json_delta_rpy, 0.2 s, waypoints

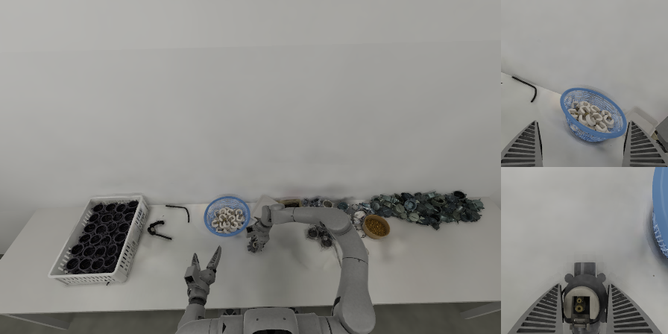R 471 28 48, -6 24 -97, 96 27 1, 63. L 361 255 243, 94 -1 -34, 12 -93 34, 119. Camera -79 40 1299, 68 0 -73, -2 -100 -2

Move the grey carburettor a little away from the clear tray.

{"right": {"position": {"x": -1.9, "y": 0.0, "z": -7.9}, "rotation": {"roll": -0.1, "pitch": 0.3, "yaw": 0.3}, "grip": 0.44}}
